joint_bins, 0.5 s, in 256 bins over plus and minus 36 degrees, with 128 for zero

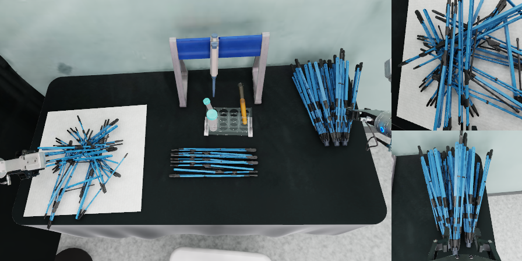R joints 40 69 -41 -98 101 46 -35, 531 -396 182, 64 -2 -77, -5 -100 -2, 40. L joints -106 88 132 -70 -15 -14 -42, 406 584 96, 42 -11 -90, -90 -20 -40, 37. Camera 152 -11 876, 42 10 -90, 3 -100 -9

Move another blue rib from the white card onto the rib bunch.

128 128 128 128 128 128 128 144 156 101 143 152 100 113 161 121
